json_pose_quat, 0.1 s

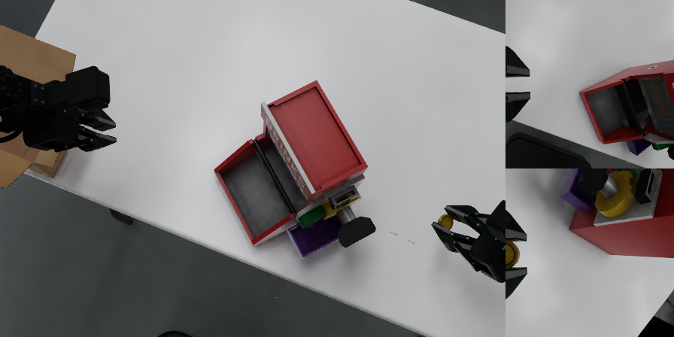R 494 -149 121, 23 70 -68, 96 -27 5, 29. L 373 384 227, 25 -43 -87, -86 -51 0, 19. Camera 217 66 1075, 23 11 -97, 42 -91 0
{"right": {"position": [0.494, -0.149, 0.121], "rotation": [0.223, -0.723, -0.563, -0.332], "gripper": 0.029}, "left": {"position": [0.373, 0.384, 0.227], "rotation": [0.127, 0.840, -0.478, 0.223], "gripper": 0.019}}

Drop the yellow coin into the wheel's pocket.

{"right": {"position": [0.479, -0.127, 0.138], "rotation": [0.257, -0.698, -0.537, -0.397], "gripper": 0.018}, "left": {"rotation": [0.127, 0.840, -0.479, 0.223], "gripper": 0.020}}
